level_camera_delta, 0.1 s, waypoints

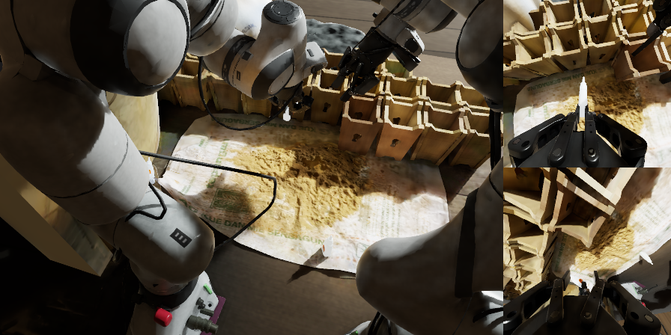R 223 602 724, -48 87 -11, 23 0 -97, 53. L 87 648 699, 11 95 29, 90 2 -43, 12. Camera 845, -2 79 62, 100 2 0

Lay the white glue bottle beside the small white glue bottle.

R471498505495478509501 L521499498496532501489
